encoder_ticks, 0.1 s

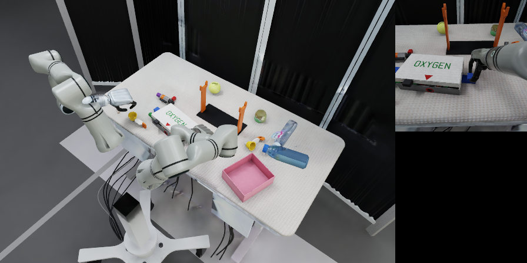R joints 67 -108 28 -103 6 84 -61, 346 -13 20, -20 57 -80, 98 4 -22, 28, tips -16 97 110, -32 121 134, -29 87 77, -41 86 60, -60 81 54. L joints -13 -66 13 -100 92 78 39, 263 344 73, 9 -22 -97, 86 -47 19, 14, tips 14 97 106, 41 110 135, 36 84 80, 49 85 63, 64 81 53. Camera -328 -574 1150, 50 40 -77, 63 -78 0
2806,821,2371,881,2113,3000,1355,28,-16,97,110,-32,121,134,-29,87,77,-41,86,60,-60,81,54,1902,1294,2200,908,3098,2937,2488,14,14,97,106,41,110,135,36,84,80,49,85,63,64,81,53

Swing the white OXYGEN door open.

2806,820,2373,884,2117,3002,1354,0,-16,96,110,-32,121,134,-29,87,77,-41,86,60,-60,81,54,1913,1253,2192,892,3108,2958,2504,20,14,97,105,41,110,135,36,84,80,49,85,63,64,81,53
